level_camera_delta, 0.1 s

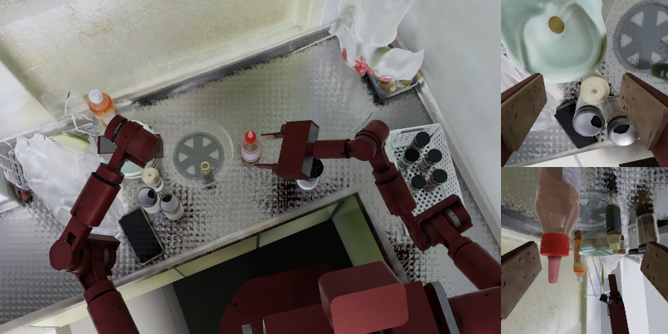R 31 1336 453, -79 58 17, -21 1 -98, 74. L -289 1310 431, -4 99 12, 100 4 4, 54. Camera 1497, 0 96 29, 100 0 0

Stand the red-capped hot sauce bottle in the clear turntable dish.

R516516530500494502500 L534474465495526500501
